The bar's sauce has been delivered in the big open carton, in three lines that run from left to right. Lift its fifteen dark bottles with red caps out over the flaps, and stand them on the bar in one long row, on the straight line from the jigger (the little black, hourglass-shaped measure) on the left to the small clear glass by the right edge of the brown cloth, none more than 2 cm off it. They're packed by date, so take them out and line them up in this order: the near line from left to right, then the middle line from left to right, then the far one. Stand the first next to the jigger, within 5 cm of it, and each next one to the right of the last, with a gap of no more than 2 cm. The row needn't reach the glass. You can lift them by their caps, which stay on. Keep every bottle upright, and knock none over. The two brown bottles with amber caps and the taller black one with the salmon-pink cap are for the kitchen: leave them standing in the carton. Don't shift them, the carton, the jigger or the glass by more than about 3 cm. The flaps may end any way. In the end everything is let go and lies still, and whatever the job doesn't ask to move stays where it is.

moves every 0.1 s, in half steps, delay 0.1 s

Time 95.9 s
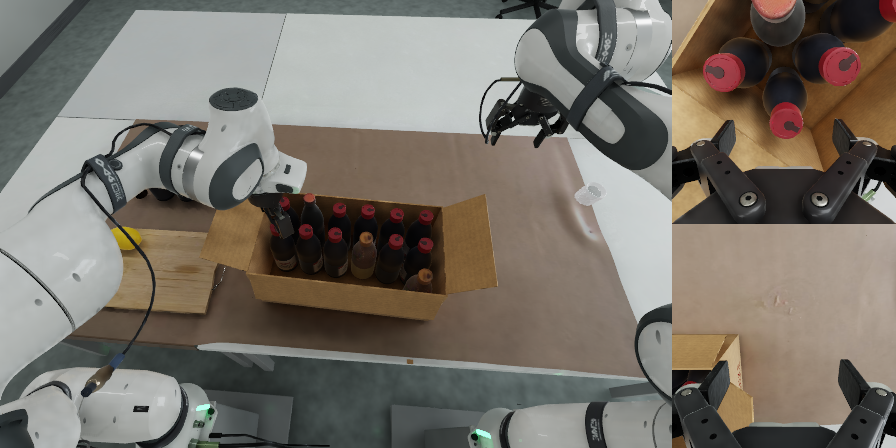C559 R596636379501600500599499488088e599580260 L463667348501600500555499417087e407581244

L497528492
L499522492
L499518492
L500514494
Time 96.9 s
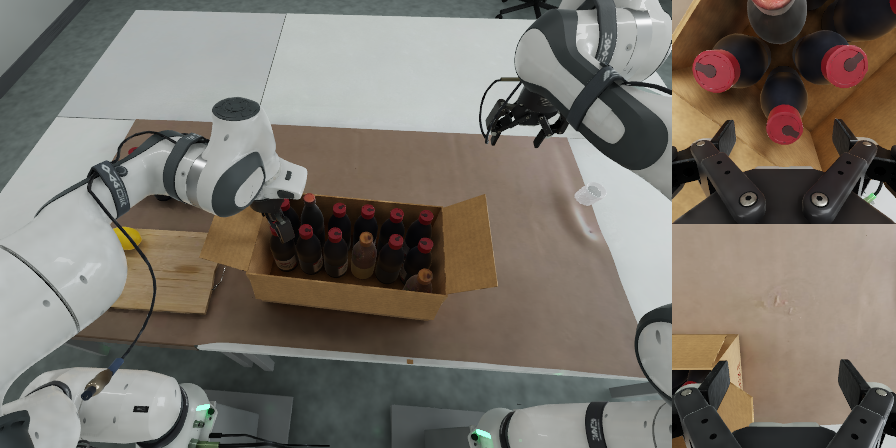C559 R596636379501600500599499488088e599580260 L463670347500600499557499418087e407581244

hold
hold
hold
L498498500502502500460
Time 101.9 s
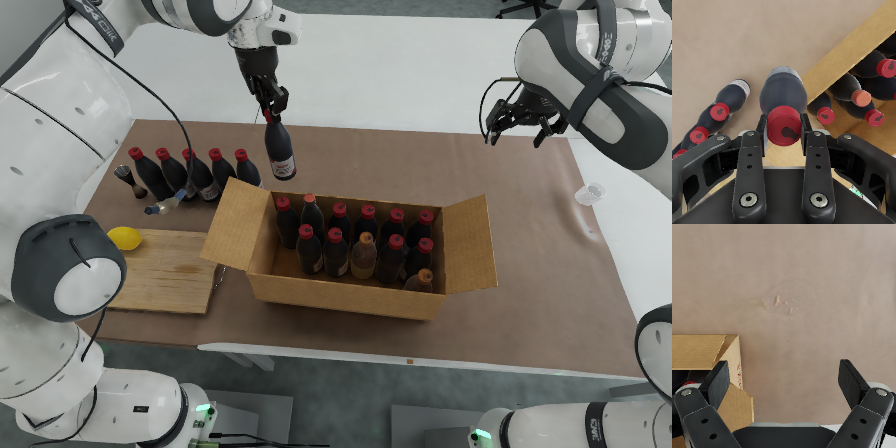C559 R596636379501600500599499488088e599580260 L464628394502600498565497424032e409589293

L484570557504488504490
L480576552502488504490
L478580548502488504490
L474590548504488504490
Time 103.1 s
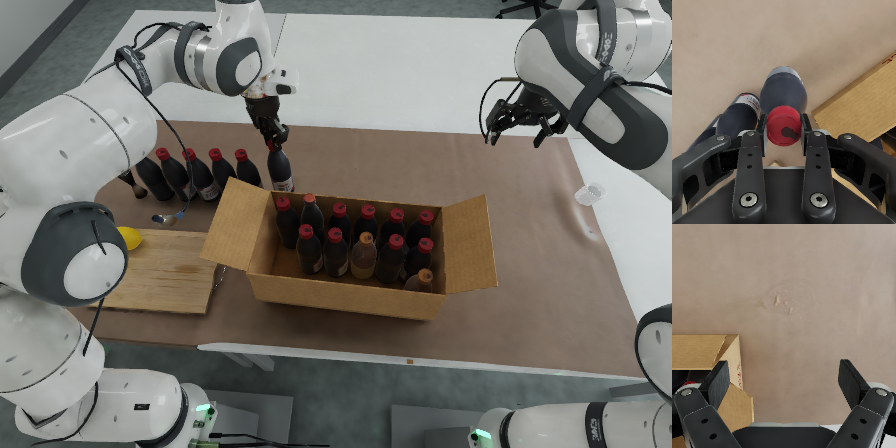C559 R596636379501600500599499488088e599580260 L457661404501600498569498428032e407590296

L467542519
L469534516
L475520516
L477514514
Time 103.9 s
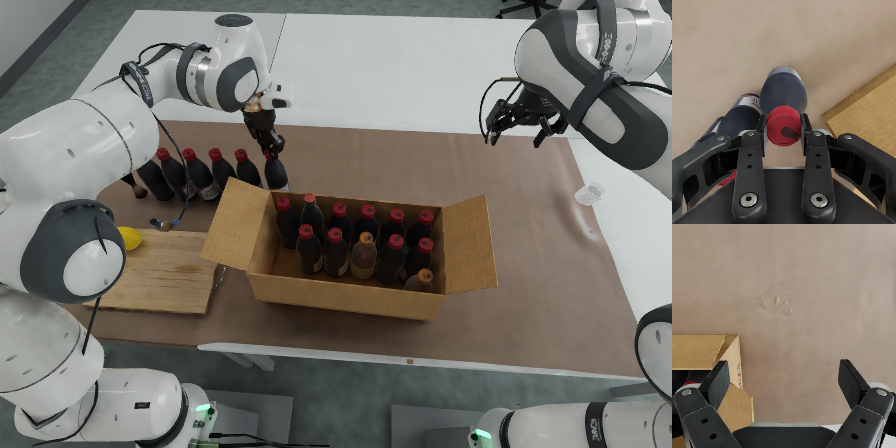C559 R596636379501600500599499488088e599580260 L454669405501600498570498428032e406590296

L477512512
L479506512
L483500511
L485498511
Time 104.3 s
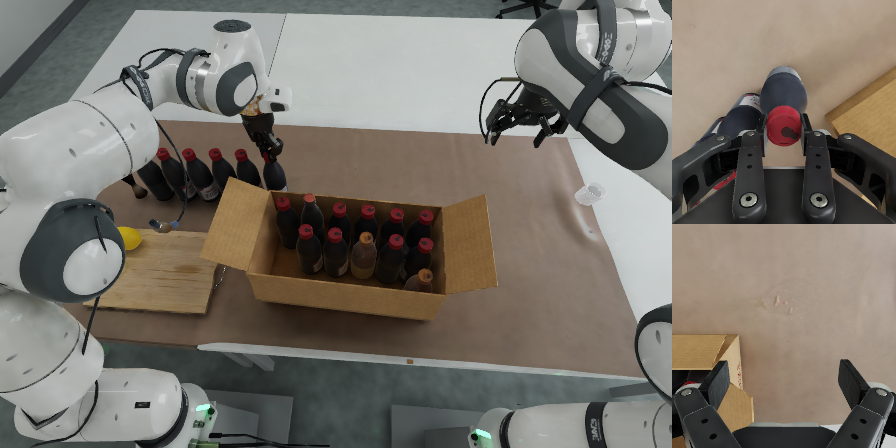C559 R596636379501600500599499488088e599580260 L453671405501600498570498428032e405590296

L487496511
L487498509
L490498507
L496500502
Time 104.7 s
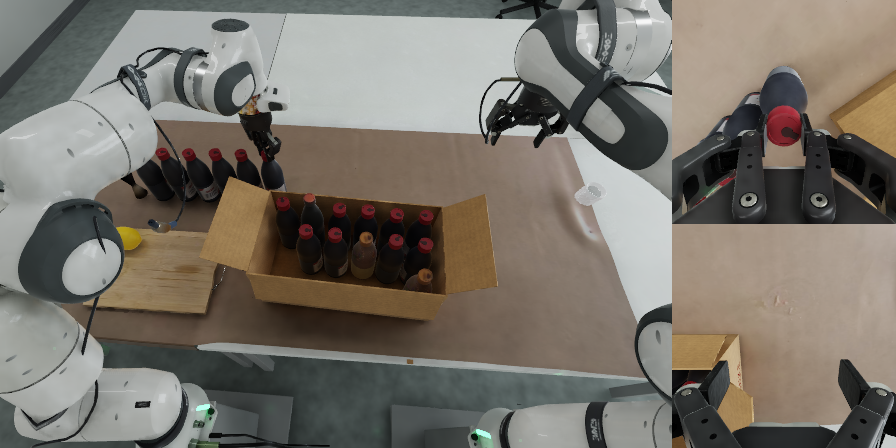C559 R596636379501600500599499488088e599580260 L451671407500600500570500429032e405590296

hold
L504502500
hold
hold
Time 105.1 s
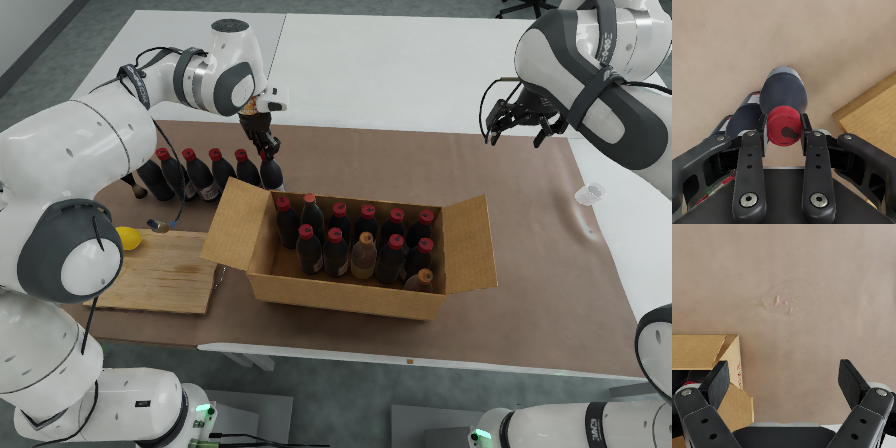C559 R596636379501600500599499488088e599580260 L451671406500600500570500428032e405590296

hold
hold
L500500502500498500540
L502500502500500500540
L502490502500500500540
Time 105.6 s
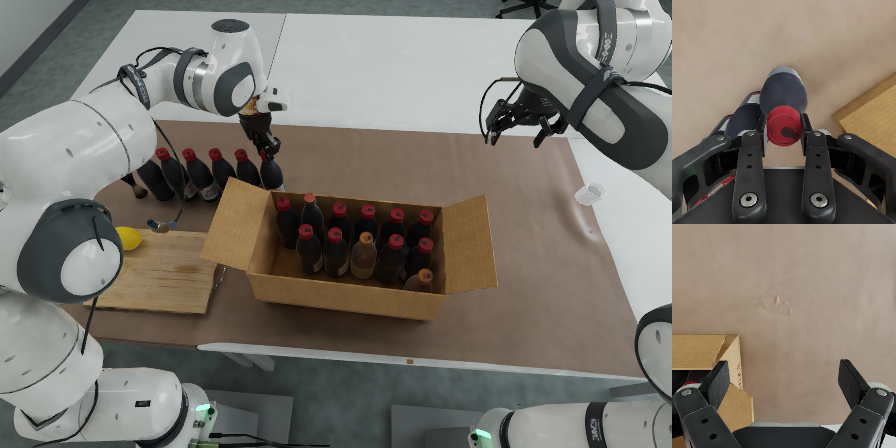C559 R596636379501600500599499488088e599580260 L451671407500600500570500429039e405589296

L502480500500500500540
L504458494498500500537
L505438488496500498525
L518426452496500498513
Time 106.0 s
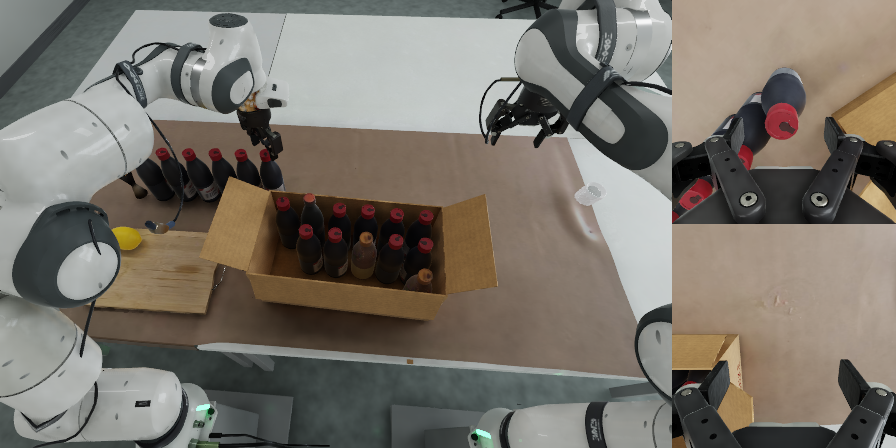C559 R596636379501600500599499488088e599580260 L451665406499600502570502429086e405588293

L534420423496502496500
L545438402496502494500
L546458390494504494500
L540478389494502494500
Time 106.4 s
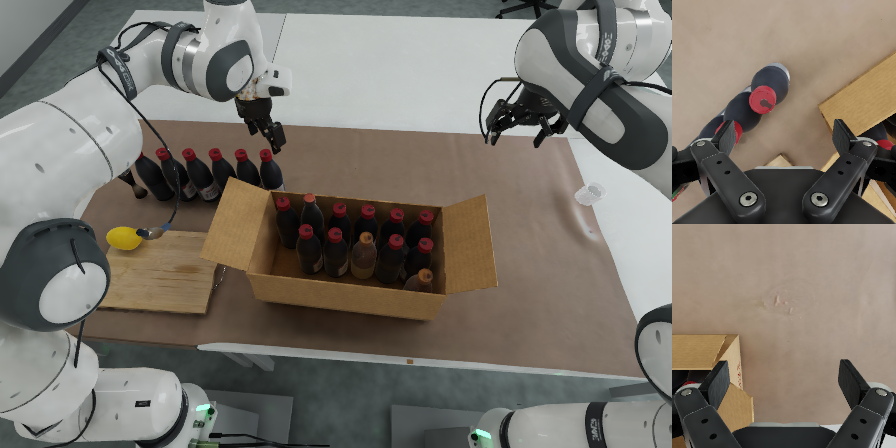C559 R596636379501600500599499488088e599580260 L456652397499600505569504428088e406585285

L527496412494502494500
L528502414493502492500
L533504411493502490500
L541502405495504490500
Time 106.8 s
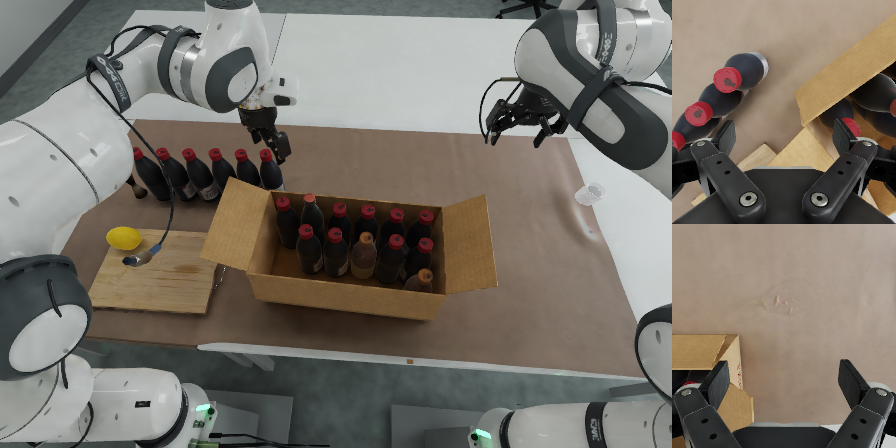C559 R596636379501600500599499488088e599580260 L460650385499600504568504427088e407582275

L534504423497502490500
L536504419497504490500
L540506415497502490500
L545508406497504490500
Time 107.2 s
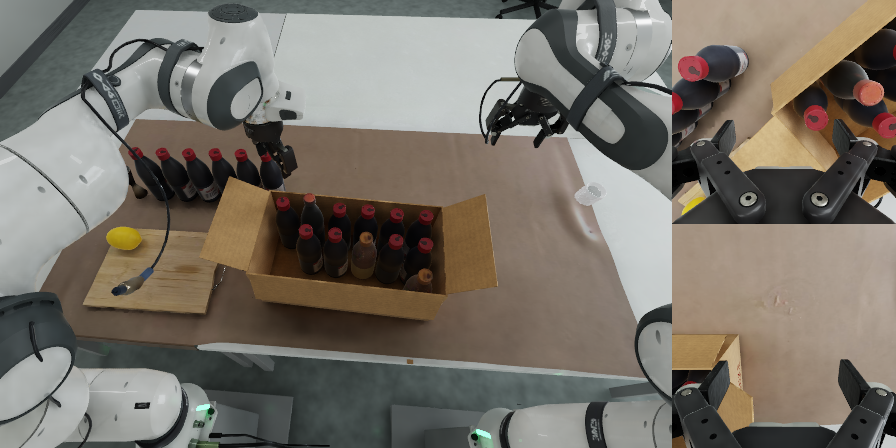C559 R596636379501600500599499488088e599580260 L464649375500600504567503426088e407580265

L538508425497502490500
L538512423499502490500
L542516419499502490500
L547522410499504488500
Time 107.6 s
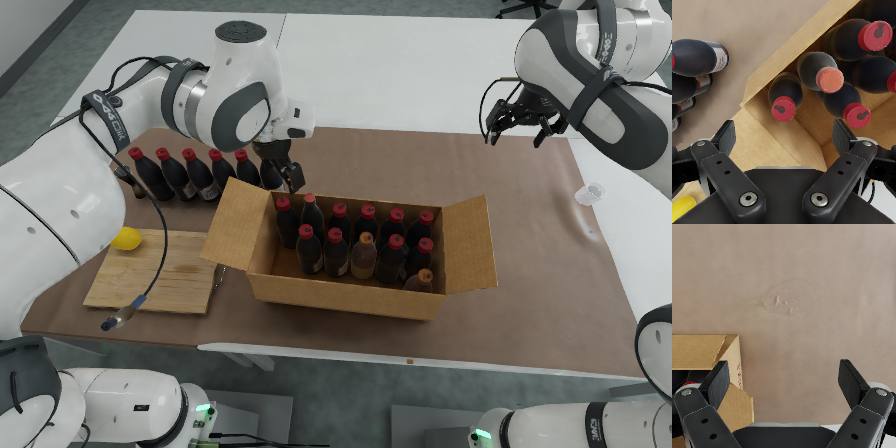C559 R596636379501600500599499488088e599580260 L469650364501600506566504425088e407580257

L540518425497502490500
L539526427497502490500
L541534427497502490500
L546544424497502488500
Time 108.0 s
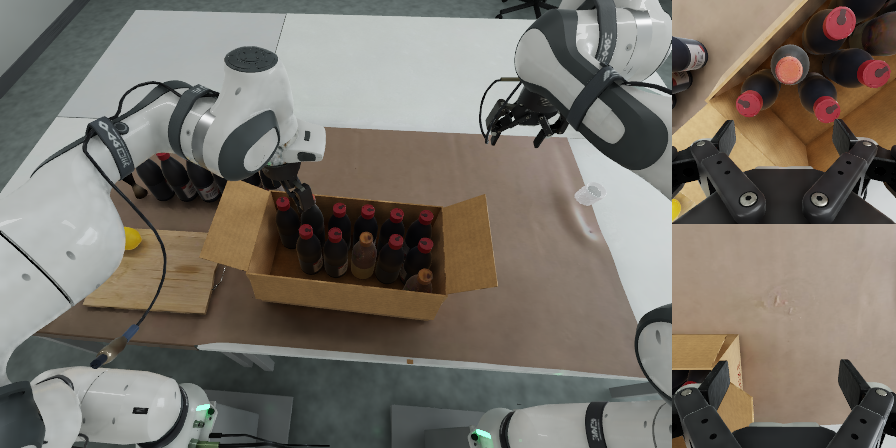C559 R596636379501600500599499488088e599580260 L474653354502600507564504424088e407580249

L539554435497502488500
L530556452497502490500
L519552464495500490500
L518544475495500490500
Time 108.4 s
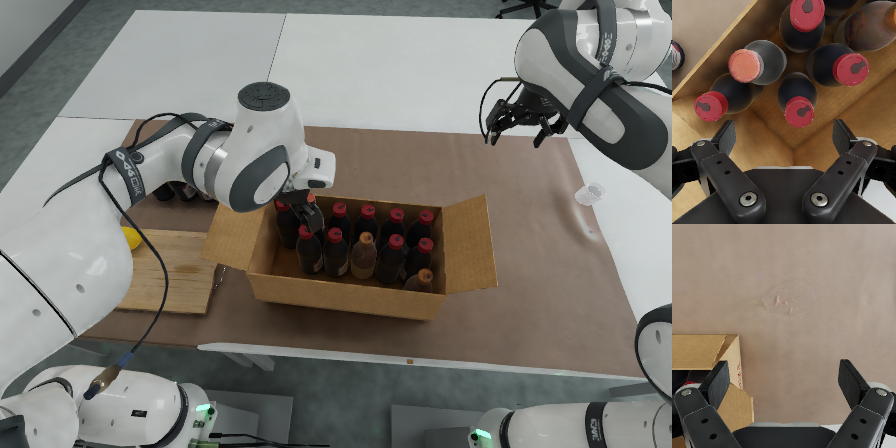C559 R596636379501600500599499488088e599580260 L478661348503600508563504423088e407580245

L517528481495500490500
L517520483495500490500
L519518483495500490500
L519518485495500490500
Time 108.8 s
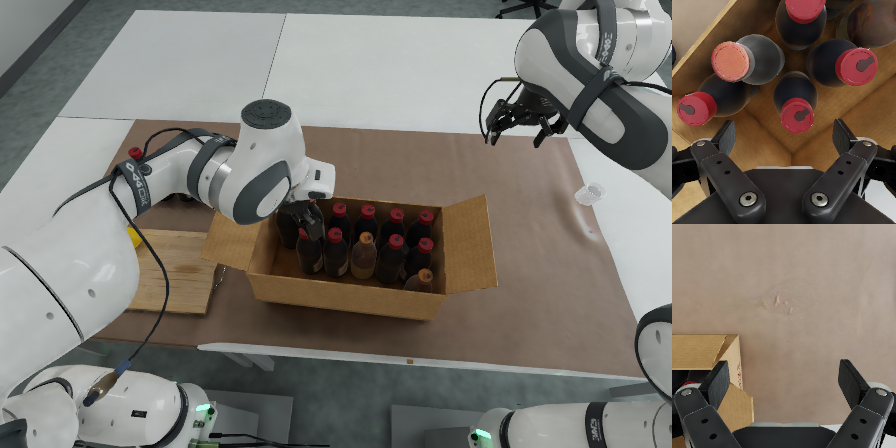C559 R596636379501600500599499488088e599580260 L478666347503600508564504423088e407580245

L519518485493500490500
L519518485493500490500
L521518484493500490500
L521518486493500490500
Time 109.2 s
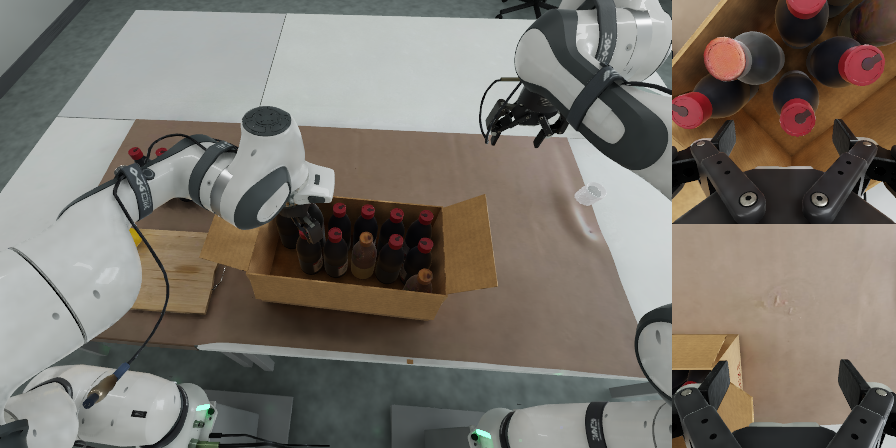C559 R596636379501600500599499488088e599580260 L477669347503600508564504423088e407580245

L523514486493500490500
L523508486493500490500
L523504488493500490500
L523502488493500490500
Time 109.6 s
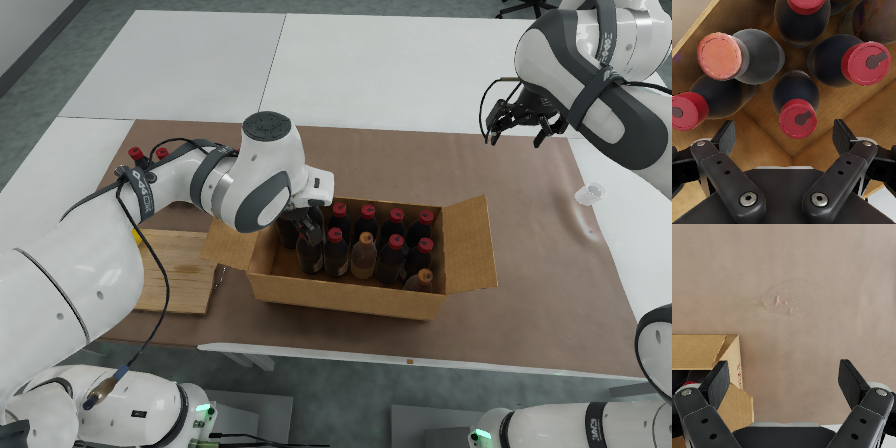C559 R596636379501600500599499488088e599580260 L477670347503600508564505423088e407580245

L523502488493500490500
L523502488493500490500
L519502491495500492500
L514502495496502494500
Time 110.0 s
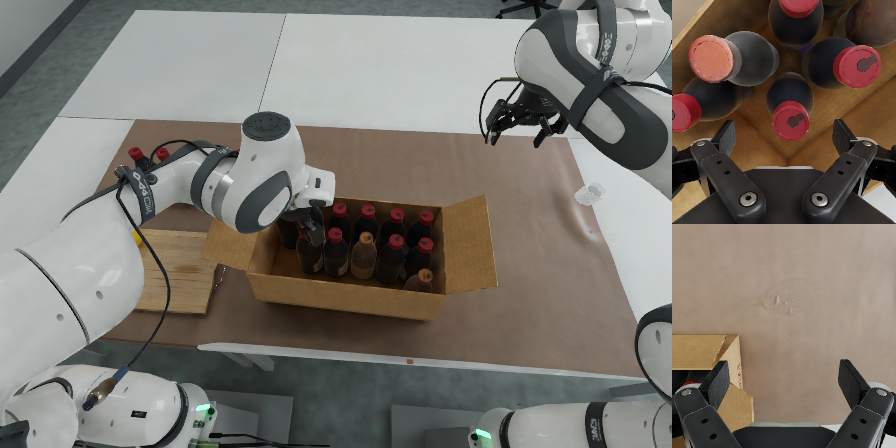C559 R596636379501600500599499488088e599580260 L479670345505600507564502423088e407580245

L506502500
hold
L500502504
hold
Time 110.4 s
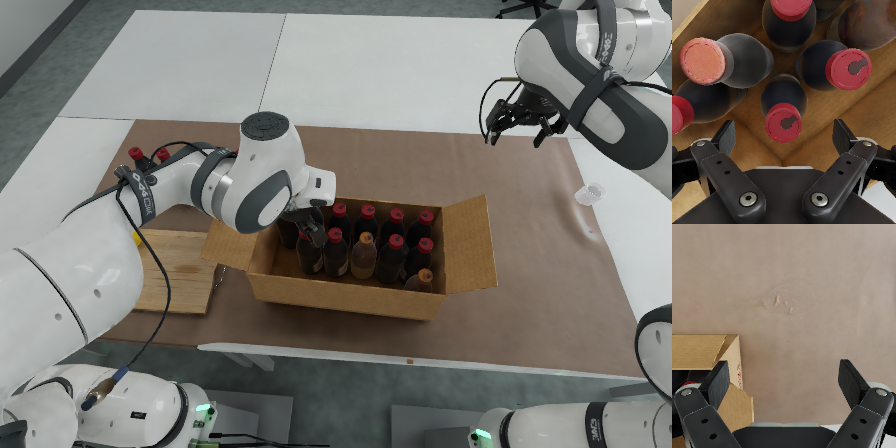C559 R596636379501600500599499488088e599580260 L480670345507600506565500424088e407580245

hold
hold
hold
L502496500
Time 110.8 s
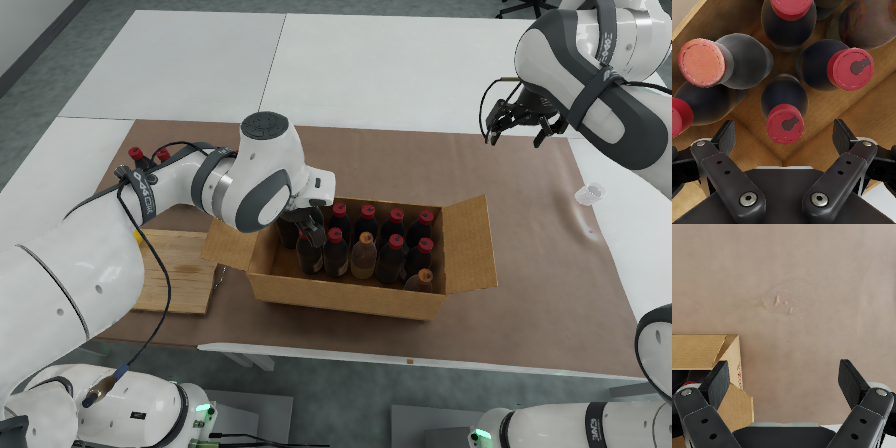C559 R596636379501600500599499488088e599580260 L480671345507600505564500423088e407580246

L502496500
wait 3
L500498500500500500460
L500498500500500500460
L500500500500500500460
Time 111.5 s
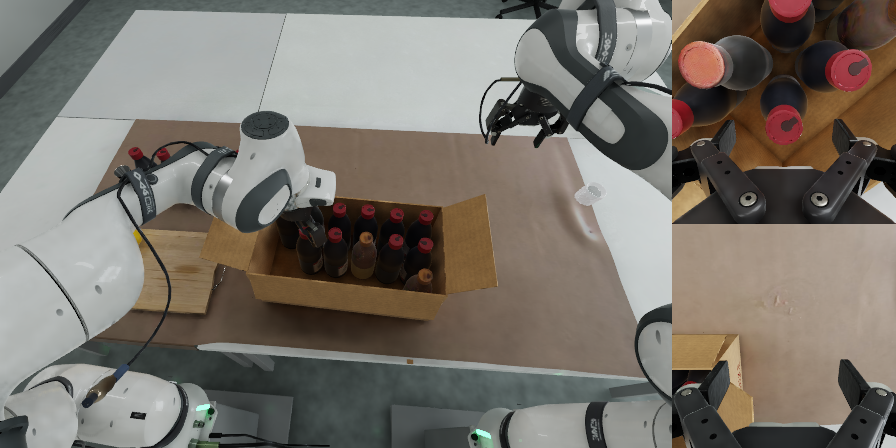C559 R596636379501600500599499488088e599580260 L480670345507600505563500423073e407580246

L500500500500500502460
L500500500500500502460
L500500500500500502460
L500500500500500502462
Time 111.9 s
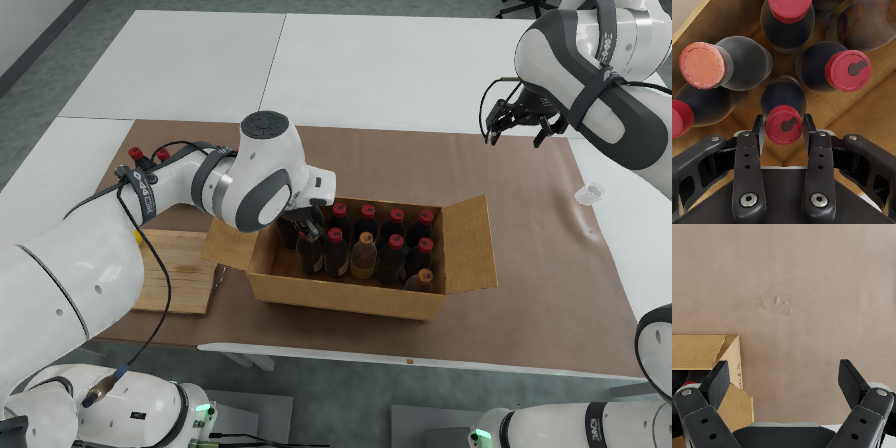C559 R596636379501600500599499488088e599580260 L480670345507600505563500423032e407580246

L498500500500500502468
L498500500500500502468
L498500500500500502468
L498500500
L498500500
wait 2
L498484500
L498468500
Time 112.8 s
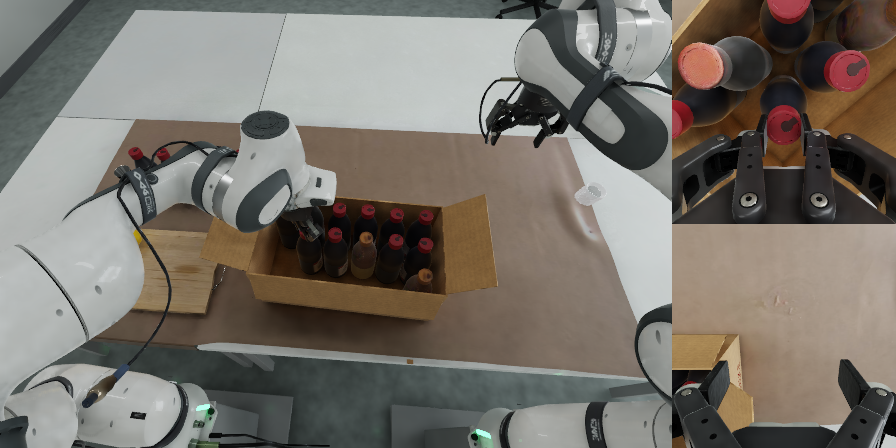C559 R596636379501600500599499488088e599580260 L480670345507600505563499423032e407580246

L496430500
L492396503
L482360499
L467336492506496500490
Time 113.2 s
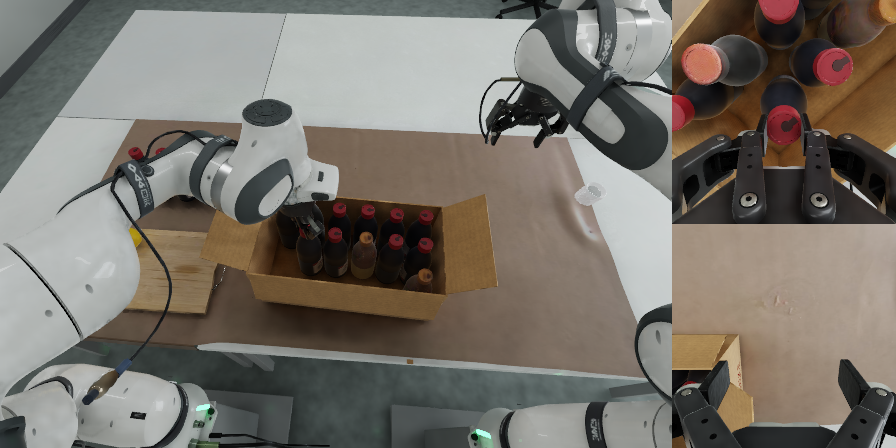C559 R596636379501600500599499488088e599580260 L481661343506600502563498422032e406580245

L453324488508494499490
L445322484510494499490
L439326493510496499490
L436330503508496499490
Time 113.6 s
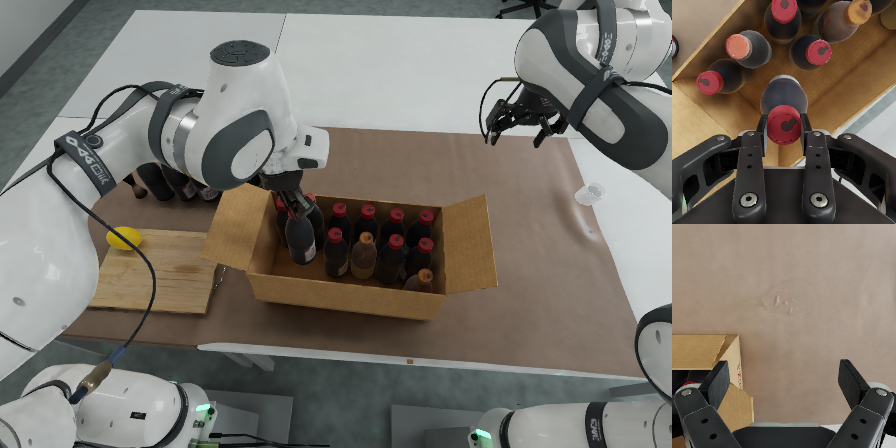C559 R596636379501600500599499488088e599580260 L476637341506600502565498424032e404581241

L436338527508498499490
L440344551506498500490
L450364586
L465382617504498500490
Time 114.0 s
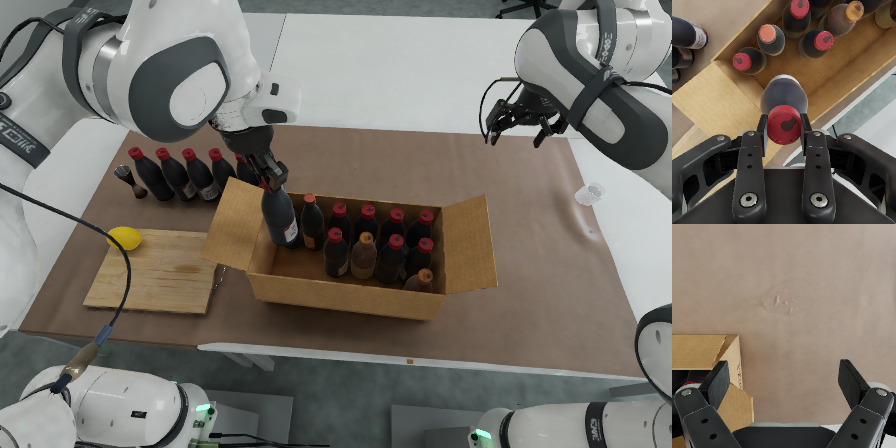C559 R596636379501600500599499488088e599580260 L466615344506600505566500425032e404580244

L488422631
L502456634
L512476627
L511484595500500498490
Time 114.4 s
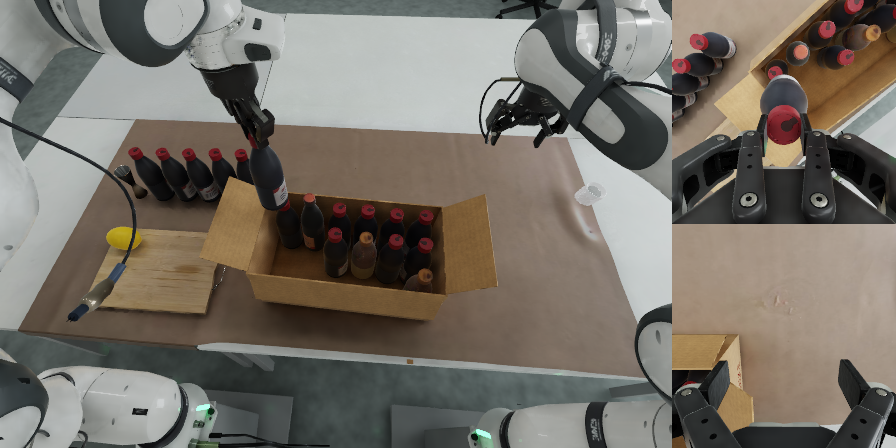C559 R596636379501600500599499488088e599580260 L464608362506600505567500426032e406580259

L516490585
L518496579
L520504583504496500490
L519500569504496500490
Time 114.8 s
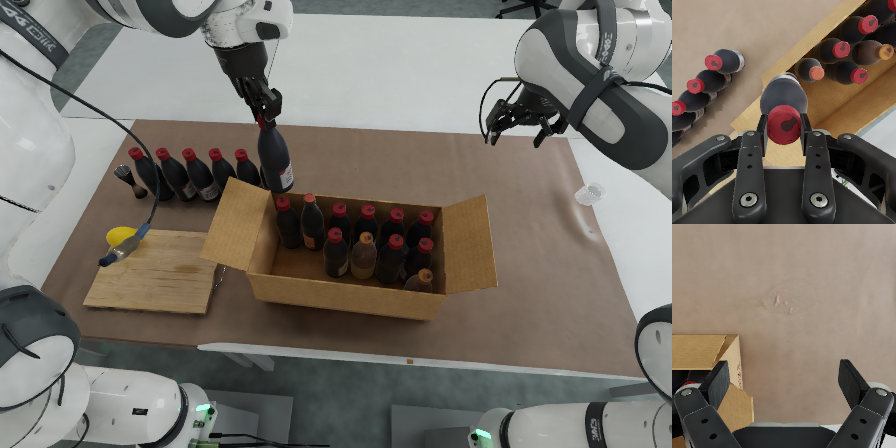C559 R596636379501600500599499488088e599580260 L466610374506600503566498425032e407581273

L523512570506494500490
L528522574506494500490
L532532578506494500490
L531524566506496498490
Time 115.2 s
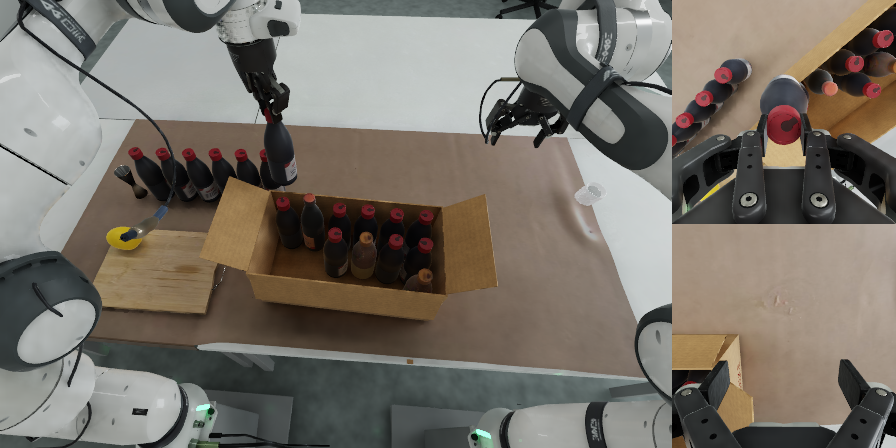C559 R596636379501600500599499488088e599580260 L468616383505600503567498426032e409584282

L533530564508496497490
L533536564508496497490
L533544566508496499490
L530534552508496499490
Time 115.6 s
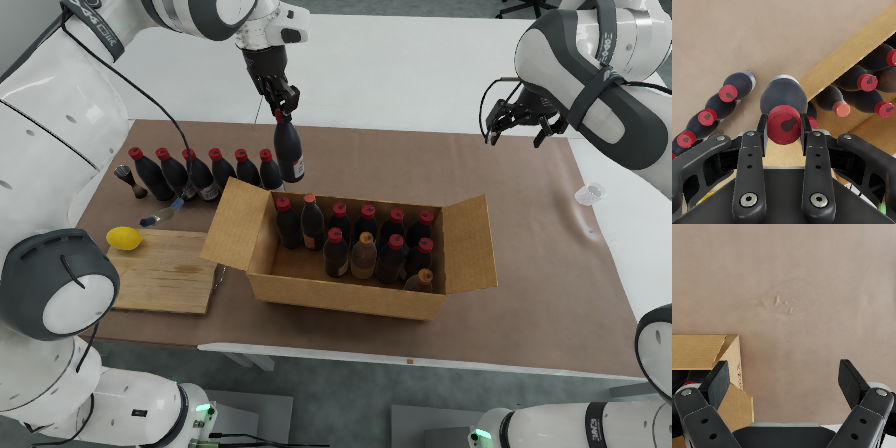C559 R596636379501600500599499488088e599580260 L471624391506600502568498426032e410587289

L530540550508496499490
L528546550508496499490
L528556552508496499490
L523544542508496499490
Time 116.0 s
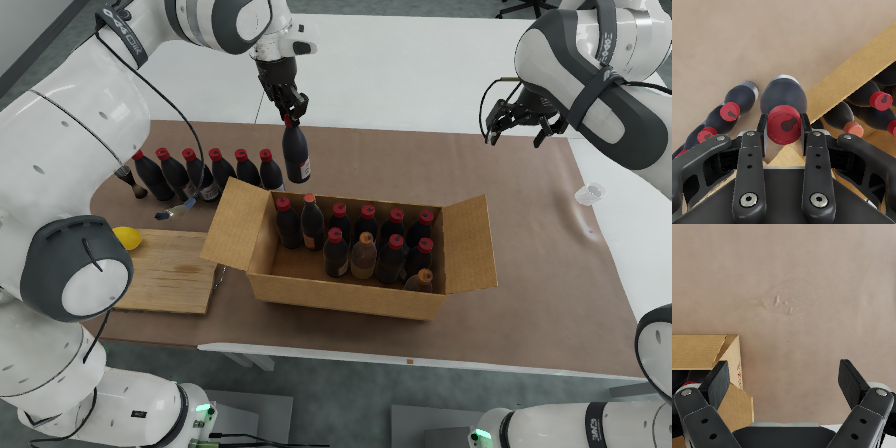C559 R596636379501600500599499488088e599580260 L474634398506600502568497427032e411590294

L519554537508496499490
L514562531508494499490
L510572529510494501490
L506556522508496501490
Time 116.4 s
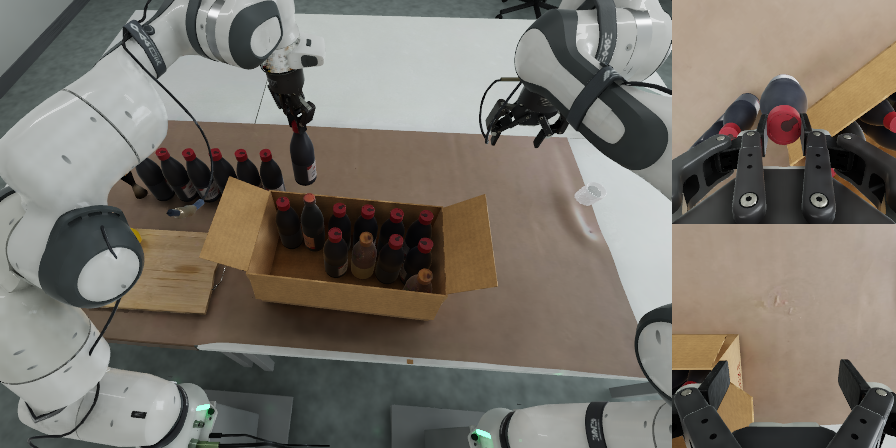C559 R596636379501600500599499488088e599580260 L477644403507600502569496427032e412592298

L495560516508496503490
L487564515508496503490
L481572513508496503490
L481558509508496501490
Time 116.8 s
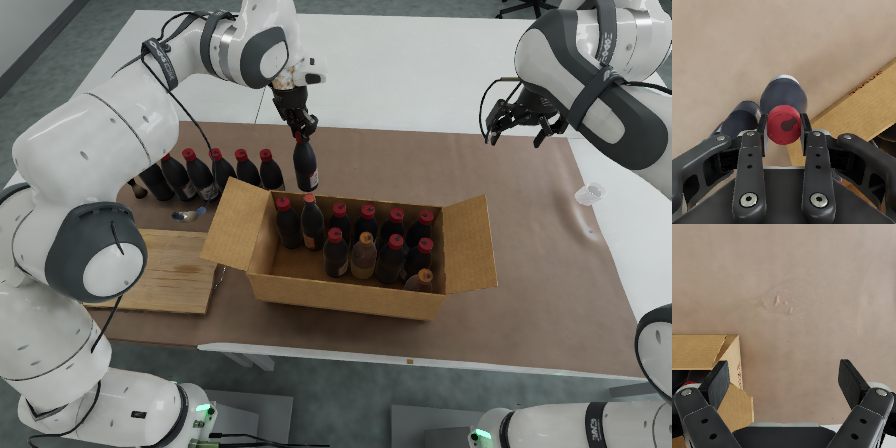C559 R596636379501600500599499488088e599580260 L476656405507600502569497428032e412593300

L476550506508498501490
L472538504508498501490
L472532502508498501490
L472524498508500501490
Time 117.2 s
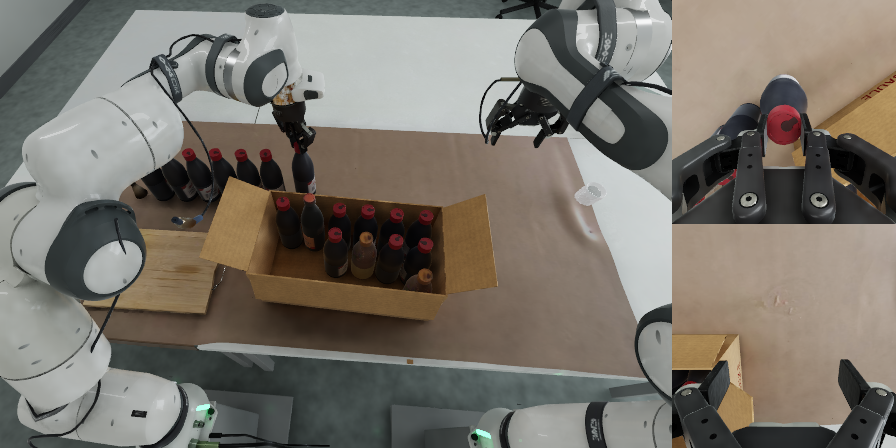C559 R596636379501600500599499488088e599580260 L474665407507600502571497429032e411593300

L476518496508502501490
L478510496510502501490
L480504496510502501490
L479500494510502501490
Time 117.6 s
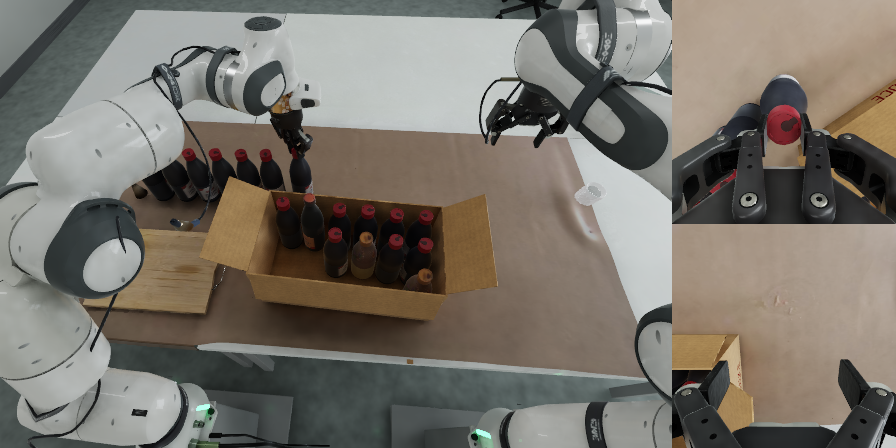C559 R596636379501600500599499488088e599580260 L472670407507600502571497430032e410593300

L477498492508502501490
L475498492508502501490
L477500492508502501490
L479500492508502501490
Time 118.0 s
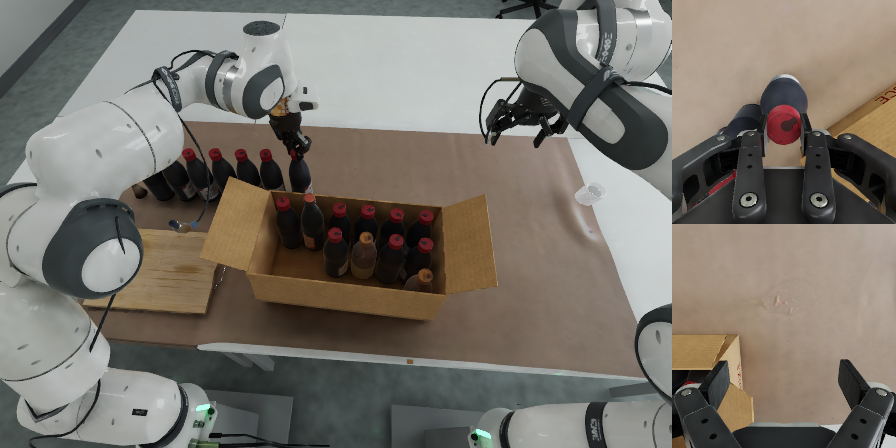C559 R596636379501600500599499488088e599580260 L471671407506600503571497429032e410592300

L481500491506502502490
L481498491506502502490
L481498491506502502490
L481498491506502502490
L481498491506502502490
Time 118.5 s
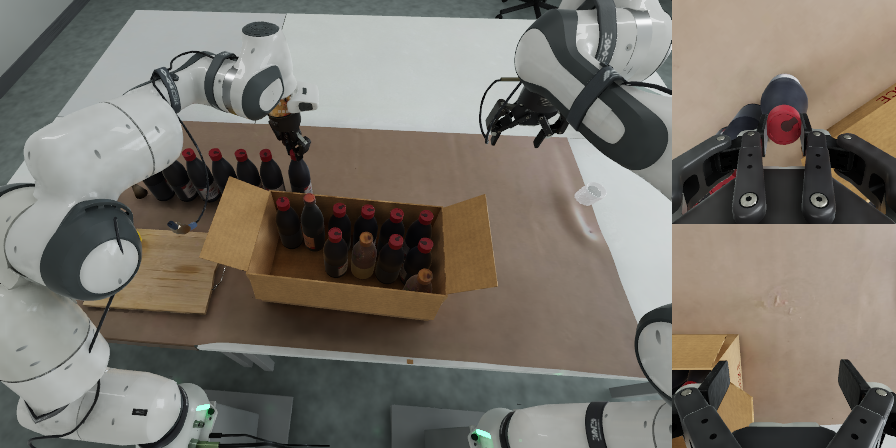C559 R596636379501600500599499488088e599580260 L470671407506600504571498429032e410592299

L483498491
L489498489
L497498490
L504498494
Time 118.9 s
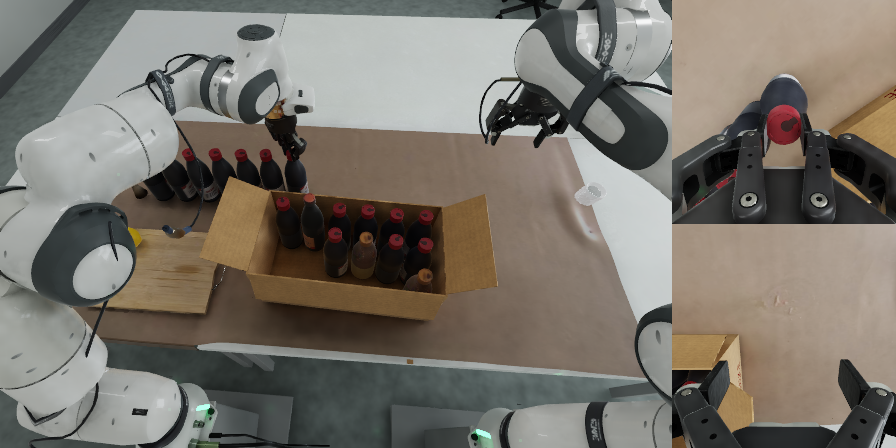C559 R596636379501600500599499488088e599580260 L468671406505600506570500429032e409590297

L506498498
L506498502
L508498503
L506498504
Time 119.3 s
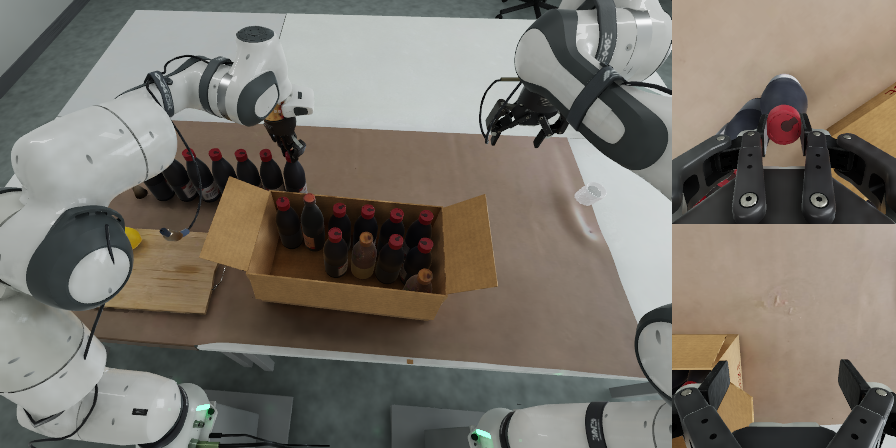C559 R596636379501600500599499488088e599580260 L468671406505600506570501429032e409590296

L506498504500500498540
L506498504500500498540
L506488504500500498540
L506480502498500498540
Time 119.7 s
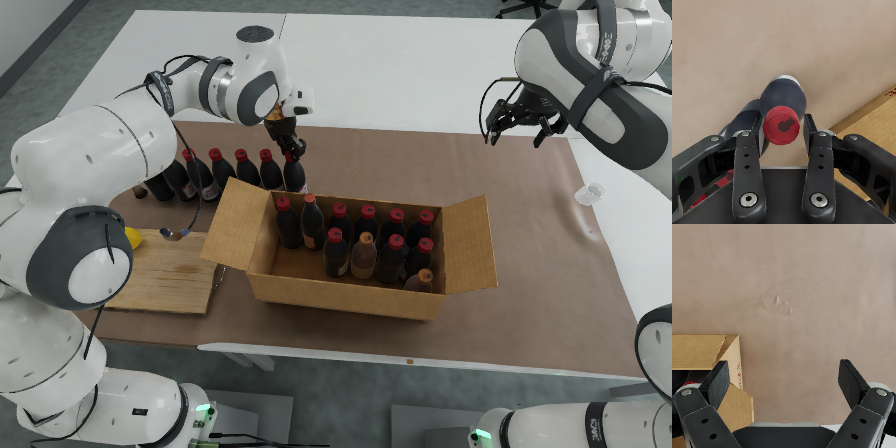C559 R596636379501600500599499488088e599580260 L468670406506600507570501429051e409590295

L507456491498500498537
L509438481496500498525
L522426446494500498513
L536422415
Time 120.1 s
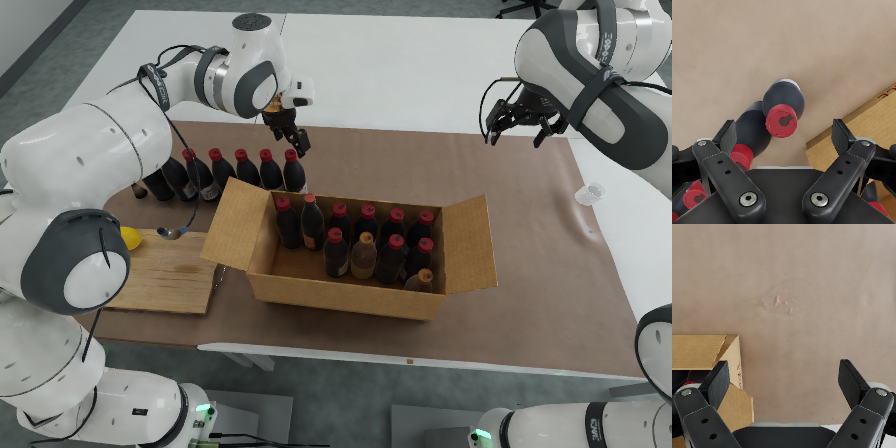C559 R596636379501600500599499488088e599580260 L469661405507599509570502429088e409588292

L542440399496500498500
L540460395
L532482393496494500500
L516500417496494502500
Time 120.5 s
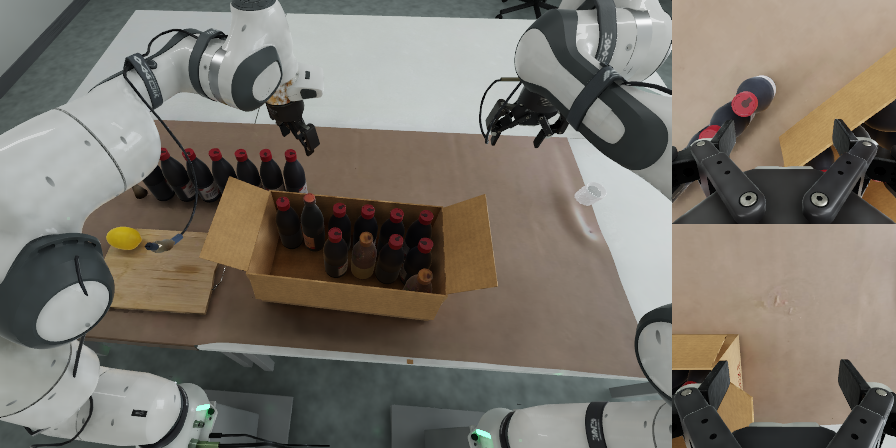C559 R596636379501600500599499488088e599580260 L478650393509599510568501427087e409585283

L514508417496494500500
L518510416496492500500
L525508408498492498500
L520510424498492498500
